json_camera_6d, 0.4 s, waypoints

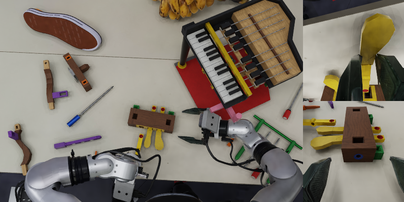R 98 71 916, -92 -6 38, 19 -93 30, 74. L -50 184 889, 7 15 99, -97 -24 10, 17. Camera 933, 0 -31 -95
{"right": {"position": [0.098, 0.071, 0.916], "rotation": [-0.338, -0.350, -0.874, 0.189, -0.935, 0.301], "gripper": 0.074}, "left": {"position": [-0.050, 0.184, 0.889], "rotation": [-0.247, 0.960, -0.128, -0.967, -0.236, 0.101], "gripper": 0.017}}

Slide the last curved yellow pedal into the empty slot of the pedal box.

{"right": {"position": [0.098, 0.071, 0.916], "rotation": [-0.338, -0.350, -0.874, 0.188, -0.935, 0.302], "gripper": 0.074}, "left": {"position": [-0.052, 0.172, 0.895], "rotation": [-0.236, 0.964, -0.121, -0.970, -0.228, 0.080], "gripper": 0.000}}
